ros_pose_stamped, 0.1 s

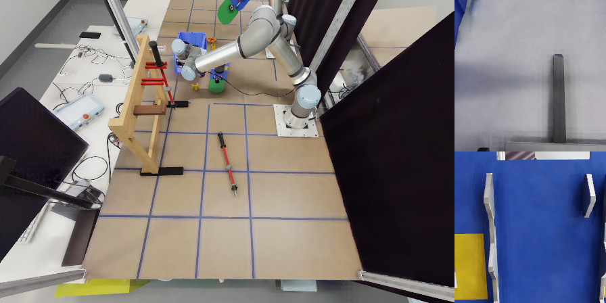R 348 -337 399, -20 92 32, 69 -10 71, 69. L 709 -61 49, -1 -57 -82, -100 2 0, 88. Camera 453 1085 914, -2 -47 -88, -100 -1 3
right_pose: {position: {x: 0.3481, y: -0.3368, z: 0.3988}, orientation: {x: -0.143, y: -0.563, z: -0.727, w: 0.366}}
right_gripper: {position: 0.0694}
left_pose: {position: {x: 0.7085, y: -0.0609, z: 0.0487}, orientation: {x: 0.667, y: -0.682, z: 0.210, w: 0.212}}
left_gripper: {position: 0.0876}

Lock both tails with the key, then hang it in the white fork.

right_pose: {position: {x: 0.3481, y: -0.3368, z: 0.3989}, orientation: {x: -0.143, y: -0.564, z: -0.727, w: 0.365}}
right_gripper: {position: 0.0298}
left_pose: {position: {x: 0.7078, y: -0.0656, z: 0.0433}, orientation: {x: 0.667, y: -0.683, z: 0.210, w: 0.212}}
left_gripper: {position: 0.0836}
